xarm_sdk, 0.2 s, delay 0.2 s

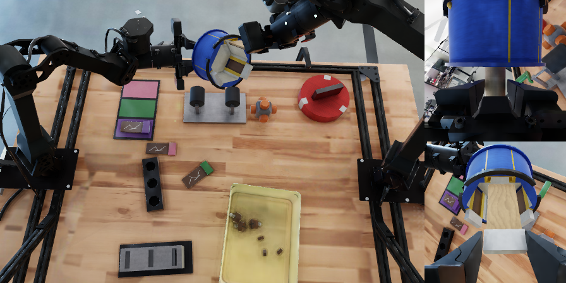R 213 -85 304, 19 49 -85, 49 -80 -35, 37. L 297 39 166, 23 -96 -16, -59 -1 -81, 30. Camera -232 -10 863, 37 3 -93, 4 -100 -1
right.set_servo_cartesian([213.3, -84.5, 303.6, -157.5, -23.4, 22.4])
right.set_gripper_position(398)
left.set_servo_cartesian([296.9, 39.3, 166.4, -101.4, -34.7, -159.7])
left.set_gripper_position(319)

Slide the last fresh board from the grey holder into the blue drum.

right.set_servo_cartesian([216.2, -78.8, 302.8, -158.1, -23.3, 21.5])
right.set_gripper_position(0)
left.set_servo_cartesian([296.9, 39.3, 166.3, -101.4, -34.7, -159.7])
left.set_gripper_position(0)
